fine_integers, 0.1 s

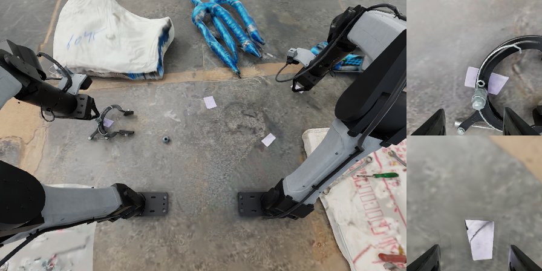R 414 -363 38, 7 1 -100, 69 -72 4, 56. L 278 367 82, 16 6 -98, -6 -100 -7, 47. Camera 57 -4 546, 30 0 -95, 0 -100 0
41361,-36260,3816,28994,11712,1050,5629,27756,36749,8210,-30638,1053,-2478,4664

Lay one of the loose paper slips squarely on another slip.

41438,-36653,2193,28852,12603,398,5590,28043,37039,8078,-30596,1212,-2254,4625
